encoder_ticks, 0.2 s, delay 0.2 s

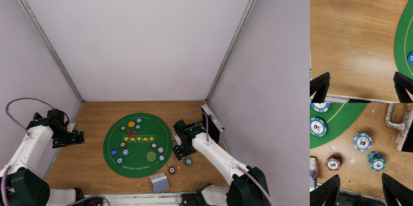R joints 23 77 58 -69 1 0, 205 -224 114, 3 0 -100, 37 -93 2, 57. L joints 17 83 73 -70 1 7, 267 384 159, 16 3 -99, 17 -98 0, 88. Camera -64 -50 817, 69 -3 -72, -3 -100 1
2306,2925,2711,1260,2060,2050,57,2244,2989,2874,1246,2057,2128,88

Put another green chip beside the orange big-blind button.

2304,2914,2702,1233,2050,2036,58,2244,2989,2874,1246,2057,2128,88
